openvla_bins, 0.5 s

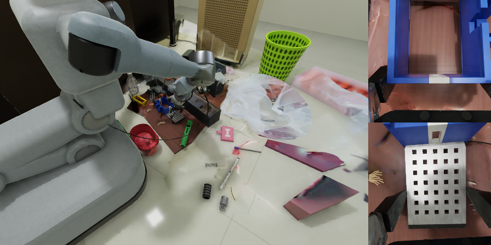R -56 -47 1229, -15 52 84, 74 -50 44, 82. L -164 -134 1313, 37 86 34, -73 50 -47, 88. Camera 893, 0 -68 -74

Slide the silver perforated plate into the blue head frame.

125 124 134 128 125 124 141 128 128 129 129 128 127 119
